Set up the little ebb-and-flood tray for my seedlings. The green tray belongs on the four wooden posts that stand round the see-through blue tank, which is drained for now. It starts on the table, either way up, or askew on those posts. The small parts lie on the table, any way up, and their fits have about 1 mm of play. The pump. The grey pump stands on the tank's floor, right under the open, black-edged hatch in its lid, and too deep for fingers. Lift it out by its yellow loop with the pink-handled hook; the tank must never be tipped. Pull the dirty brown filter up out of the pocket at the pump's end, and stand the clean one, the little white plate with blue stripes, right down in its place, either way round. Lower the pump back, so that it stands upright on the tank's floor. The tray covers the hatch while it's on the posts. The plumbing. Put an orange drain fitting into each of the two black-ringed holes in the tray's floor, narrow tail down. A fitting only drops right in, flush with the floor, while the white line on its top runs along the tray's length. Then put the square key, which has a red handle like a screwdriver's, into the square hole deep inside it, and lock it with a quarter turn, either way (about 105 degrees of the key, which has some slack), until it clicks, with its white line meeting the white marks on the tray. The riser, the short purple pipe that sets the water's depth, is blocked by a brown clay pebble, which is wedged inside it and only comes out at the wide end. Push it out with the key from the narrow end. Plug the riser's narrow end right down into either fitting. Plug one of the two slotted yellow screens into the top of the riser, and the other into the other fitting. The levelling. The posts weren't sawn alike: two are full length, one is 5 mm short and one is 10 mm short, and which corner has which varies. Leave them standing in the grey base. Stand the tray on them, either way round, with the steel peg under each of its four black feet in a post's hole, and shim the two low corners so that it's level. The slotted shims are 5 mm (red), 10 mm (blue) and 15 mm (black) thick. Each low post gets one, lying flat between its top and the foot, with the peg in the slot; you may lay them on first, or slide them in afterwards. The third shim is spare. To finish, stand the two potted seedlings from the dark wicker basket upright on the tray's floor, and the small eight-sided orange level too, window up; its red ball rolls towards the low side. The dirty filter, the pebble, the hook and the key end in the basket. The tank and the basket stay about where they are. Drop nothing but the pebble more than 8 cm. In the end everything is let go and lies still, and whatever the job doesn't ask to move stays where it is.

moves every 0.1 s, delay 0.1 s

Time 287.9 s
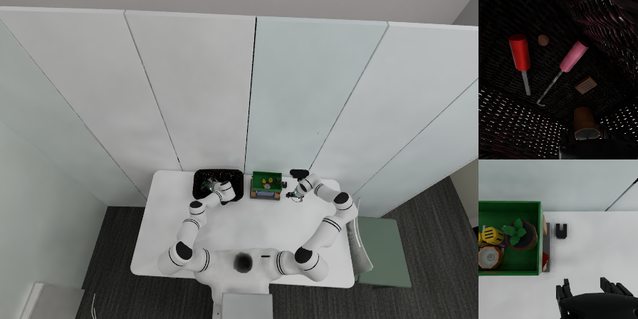C559 R582837387501598521600500497051e602722334 L451851412456579543429499430041e456761339

hold
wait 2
L500488500
L501476500
L504468501500505501490
L510466501500510501490
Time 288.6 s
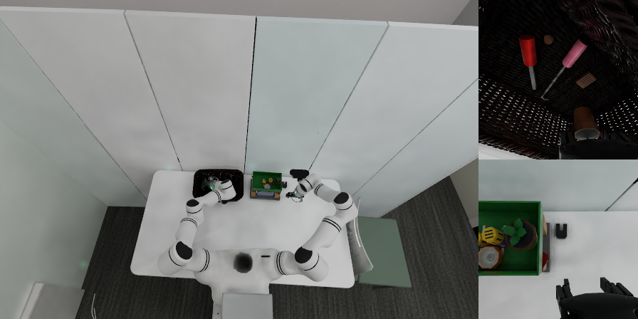C559 R582837387501598521600500497051e602722334 L453845412458580544427499431041e452759341

L517470500500515501490
L520475500500517501490
L523478500500518501490
L524478501500518501490
L525479500500518500490
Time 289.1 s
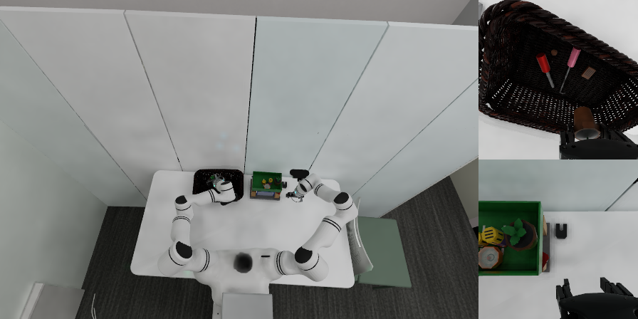C559 R582837387501598521600500497051e602722334 L466831412473580554410499456041e442755343

L525480500500519500490
L525482500500519501490
L526483501500518500490e491496500
L528484501500519500490e492497499
L528486500501519500490
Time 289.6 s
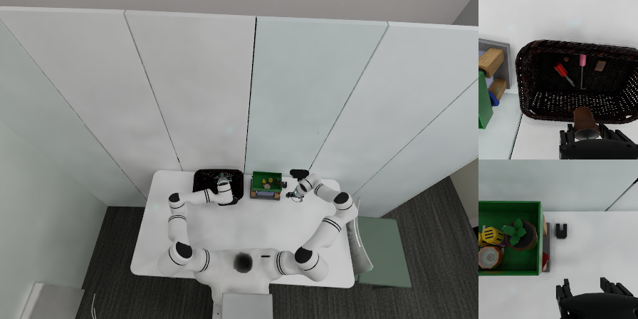C559 R582837387501598521600500497051e602722334 L480821411493580560401498490041e436751344

L527488499500518500490
L528488500500519499490
L529488501500519499490
L529490501501519499490
L530492501501519500490
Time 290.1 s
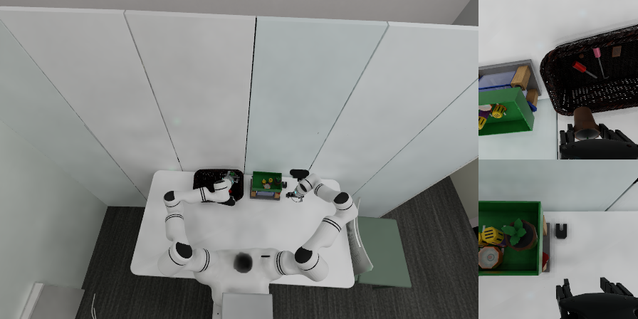C559 R582837387501598521600500497051e602722334 L495815410514580559403499525041e432747345

L529494501500519500490
L530495500500519499490
L529496500500518499490
L530498500500518500490
L530499500500519500490e510500503
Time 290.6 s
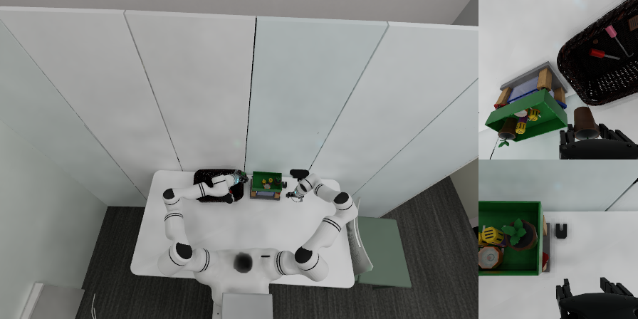C559 R582837387501598521600500497051e602722334 L510813409533580551418498557041e433744346

L532501499499519499490e512503503
L532503497499518498490
L533502496499518498490
L533502497499518499490
L530508497499515499490
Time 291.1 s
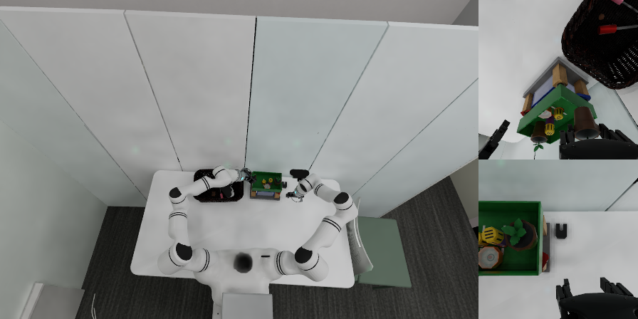C559 R582837387501598521600500497051e602722334 L523814409548580536442498582041e440744347

L524513496499512499490
L517514495499508499490
L511512496499504499490
L506511497
L503510499
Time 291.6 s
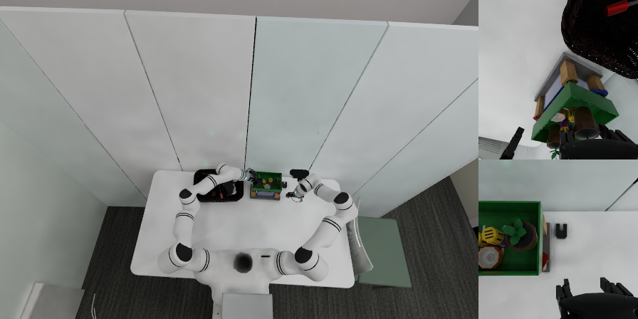C559 R582837387501598521600500497051e602722334 L531820408554580528456499590041e449747347

L503508499
L501508499
L501506499
L501505499
L502505499
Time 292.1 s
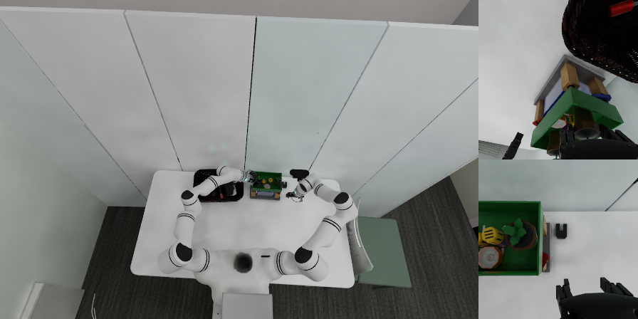C559 R582837387501598521600500497051e602722334 L531824408554580528456499590041e450748347

L502505499
L501505499
L501503499500500500519
L501502499500500500519
L501501499500500500517
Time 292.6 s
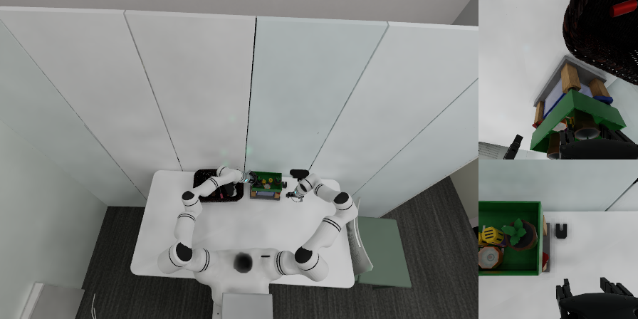C559 R582837387501598521600500497051e602722334 L532825408554580528456499590048e451749346

hold
hold
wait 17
R501490482 L496487498
R501480465 L492474496
R504491465 L481475496
